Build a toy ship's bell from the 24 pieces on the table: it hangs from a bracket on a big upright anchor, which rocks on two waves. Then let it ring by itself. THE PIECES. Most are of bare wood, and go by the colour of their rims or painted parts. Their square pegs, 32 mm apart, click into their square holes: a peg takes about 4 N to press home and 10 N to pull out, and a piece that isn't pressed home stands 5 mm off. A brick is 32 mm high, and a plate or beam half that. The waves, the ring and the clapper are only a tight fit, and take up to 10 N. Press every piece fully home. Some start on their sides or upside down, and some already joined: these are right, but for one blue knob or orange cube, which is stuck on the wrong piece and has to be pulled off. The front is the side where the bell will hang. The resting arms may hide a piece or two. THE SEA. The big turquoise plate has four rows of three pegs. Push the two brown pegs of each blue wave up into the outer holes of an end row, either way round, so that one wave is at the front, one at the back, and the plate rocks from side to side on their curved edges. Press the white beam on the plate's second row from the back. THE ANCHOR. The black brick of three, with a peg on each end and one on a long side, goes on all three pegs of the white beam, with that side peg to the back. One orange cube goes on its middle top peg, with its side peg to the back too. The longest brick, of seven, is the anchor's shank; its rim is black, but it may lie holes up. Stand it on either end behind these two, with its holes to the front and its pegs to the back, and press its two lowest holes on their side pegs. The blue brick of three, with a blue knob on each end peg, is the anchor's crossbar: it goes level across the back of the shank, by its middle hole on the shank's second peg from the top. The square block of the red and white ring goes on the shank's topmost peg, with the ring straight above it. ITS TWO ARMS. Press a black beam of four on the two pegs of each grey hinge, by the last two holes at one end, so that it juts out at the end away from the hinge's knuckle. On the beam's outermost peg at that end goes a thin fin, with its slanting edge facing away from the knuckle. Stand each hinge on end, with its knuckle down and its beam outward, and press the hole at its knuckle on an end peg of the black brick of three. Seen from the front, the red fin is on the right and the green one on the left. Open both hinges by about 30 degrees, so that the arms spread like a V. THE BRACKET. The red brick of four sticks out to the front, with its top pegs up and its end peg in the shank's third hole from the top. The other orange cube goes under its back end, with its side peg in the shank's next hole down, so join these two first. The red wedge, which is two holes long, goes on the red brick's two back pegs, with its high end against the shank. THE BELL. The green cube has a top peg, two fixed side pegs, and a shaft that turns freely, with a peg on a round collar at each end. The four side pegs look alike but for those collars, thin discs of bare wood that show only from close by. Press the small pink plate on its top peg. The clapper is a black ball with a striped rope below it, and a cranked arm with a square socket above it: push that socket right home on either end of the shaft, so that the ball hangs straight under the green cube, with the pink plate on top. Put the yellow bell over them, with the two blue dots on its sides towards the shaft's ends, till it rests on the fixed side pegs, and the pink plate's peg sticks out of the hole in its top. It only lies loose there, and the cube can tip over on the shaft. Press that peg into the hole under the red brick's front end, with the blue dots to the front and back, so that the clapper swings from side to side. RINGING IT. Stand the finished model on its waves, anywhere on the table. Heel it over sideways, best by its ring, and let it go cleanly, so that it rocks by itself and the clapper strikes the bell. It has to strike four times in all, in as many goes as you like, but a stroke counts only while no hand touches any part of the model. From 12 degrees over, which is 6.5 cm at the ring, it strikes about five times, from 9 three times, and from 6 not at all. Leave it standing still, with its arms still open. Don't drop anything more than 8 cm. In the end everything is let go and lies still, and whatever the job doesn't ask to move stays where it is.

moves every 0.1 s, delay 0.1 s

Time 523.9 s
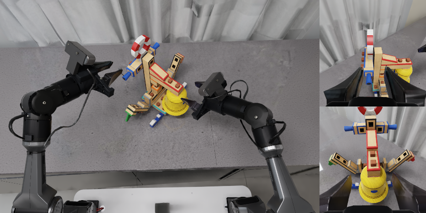C565 R519664341433547558565499576069 L466640350560543567575498434035

L508499517499496504500
L507497514501496504500
L506496513502496503500
L504496511503496503500
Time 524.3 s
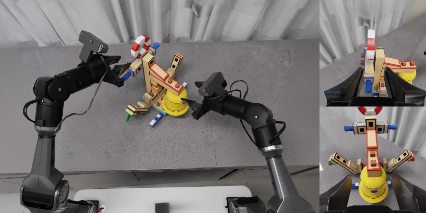C565 R519664341433547558565499576069 L470642356558549565576496436035

L502494509504496503500
L501492508504496503500
L500491507505496503500
L500491507505496503500
